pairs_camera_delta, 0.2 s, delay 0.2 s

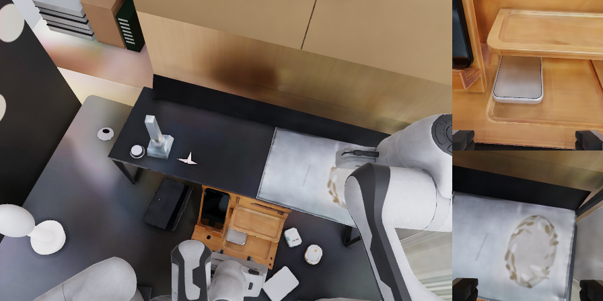R 334 37 763, 1 21 98, 100 9 -3, 78. L 27 327 1041, 13 -15 98, 97 22 -10, 77. Camera 1133, 1 -43 -90

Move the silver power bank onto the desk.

R: grip=+1 | L: position x=-3 y=-19 z=+18 rotation rx=+2.1 ry=-1.3 rz=-0.9 grip=+1
